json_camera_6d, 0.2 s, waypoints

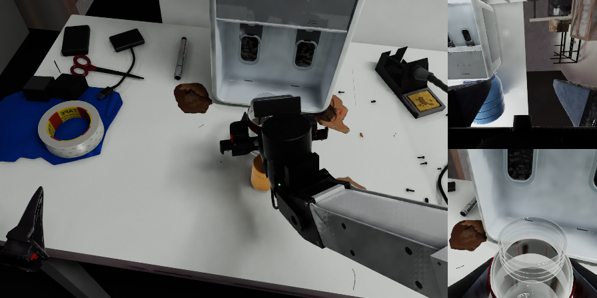R 71 -57 669, -12 -58 81, 99 -11 7, 61. L -269 48 467, 21 -80 56, -97 -21 7, 88. Camera 611, 0 -57 -82
{"right": {"position": [0.071, -0.057, 0.669], "rotation": [-0.049, -0.809, -0.586, 0.991, -0.112, 0.072], "gripper": 0.061}, "left": {"position": [-0.269, 0.048, 0.467], "rotation": [-0.060, 0.563, 0.824, -0.975, -0.211, 0.073], "gripper": 0.088}}

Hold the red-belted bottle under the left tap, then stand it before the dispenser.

{"right": {"position": [0.052, -0.086, 0.659], "rotation": [-0.045, -0.842, -0.537, 0.982, -0.135, 0.129], "gripper": 0.020}, "left": {"position": [-0.269, 0.048, 0.467], "rotation": [-0.060, 0.563, 0.824, -0.975, -0.211, 0.073], "gripper": 0.088}}
